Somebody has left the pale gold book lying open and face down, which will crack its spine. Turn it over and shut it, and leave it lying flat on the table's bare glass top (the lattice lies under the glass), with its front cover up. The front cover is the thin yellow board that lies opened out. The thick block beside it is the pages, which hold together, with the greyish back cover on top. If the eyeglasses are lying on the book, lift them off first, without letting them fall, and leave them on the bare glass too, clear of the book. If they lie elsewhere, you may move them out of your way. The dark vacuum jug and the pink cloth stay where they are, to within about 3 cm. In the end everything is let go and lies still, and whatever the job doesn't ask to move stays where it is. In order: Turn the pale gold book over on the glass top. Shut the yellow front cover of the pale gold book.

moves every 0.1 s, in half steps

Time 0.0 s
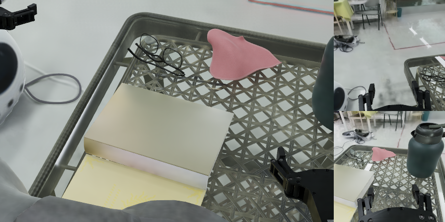C547 R550631348501527596600498499072e502611220 L435631434541526587591498458070e380628303

R497530512498484496487 L510532471502520504488
R494562525497470493487 L519562442502540508488
R495574531496464491478 L515588430500544513480
R493568532497462490484 L517580434502544513486
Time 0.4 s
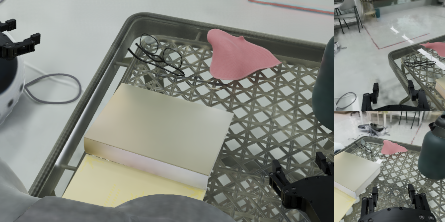C547 R549641352486529595598495517057e511613224 L439639425558526577579503439056e372626301

R492562530497464490478 L521574437502546513479
R492560529496464491485 L518570440502546513486
R489554528497462493478 L519562447502546513479
R489550528496464491484 L519556453502546513486
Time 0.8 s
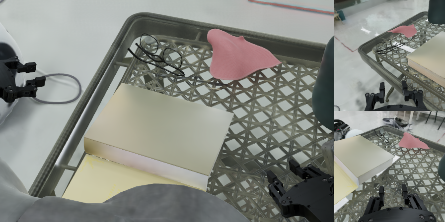C547 R546654358460533585588489546029e528615236 L445654411581531550549510414029e363621306

R486544527497464490478 L522548458503546512479
R484540526497462490485 L522544463503544512486
R485534525497464490479 L522538467503544510480
R483530524497464490485e560482573 L524534471503546510486
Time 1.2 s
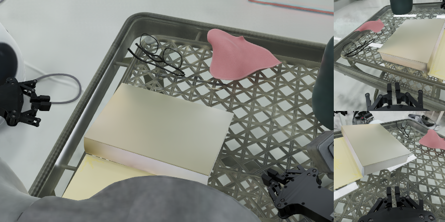C547 R542662361443538573574485565007e537615248 L449662402590536525521514403006e362619315

R482526522497464493493e560476573 L524528475503546512494
R482524518496462491500 L527522478505546511500
R473518522497466490500 L535518481504542509500
R466514525498470492500 L542516482502536508500
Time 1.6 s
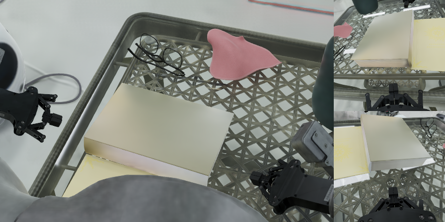C547 R537668364429543555554483582000e545612263 L454668396590543496487517402000e369616329

R475506517500484496500e516486539 L527506491502520504500
R492498511e516486510 L510500502501506502500e501488520
R503502496 Le491492509
hold
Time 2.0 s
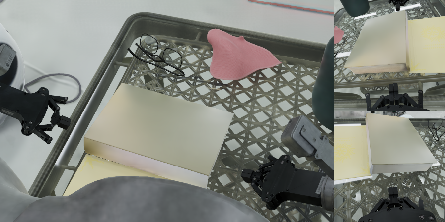C547 R534669366426545550548483586000e547610268 L458669395589544488478517404000e372614335

hold
hold
hold
hold
R460516517 L531516491
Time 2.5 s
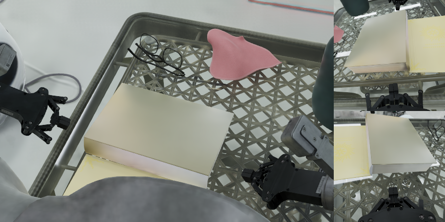C547 R533669367426545551548482586000e547610268 L459669395589545488479517404000e373614335

R421534534500502500500 L564532485500502500500
R419528526 L565524478
R448514512e500500500 L546508485
R469502509e513490498 L530500488
